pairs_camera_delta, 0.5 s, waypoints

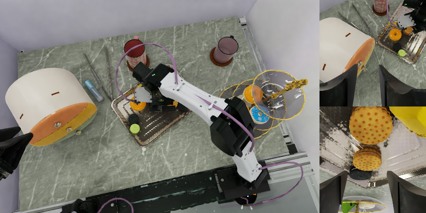R 47 -23 749, 8 24 97, -5 -97 25, 64. L -305 59 384, 32 -71 62, 93 35 -9, 34. Camera 761, 0 -26 -97

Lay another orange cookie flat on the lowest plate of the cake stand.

R: position x=+2 y=+7 z=+24 rotation rx=-0.2 ry=+0.8 rz=-0.2 grip=-1 | L: position x=+0 y=+0 z=+0 rotation rx=+0.0 ry=-0.1 rz=+0.0 grip=+1
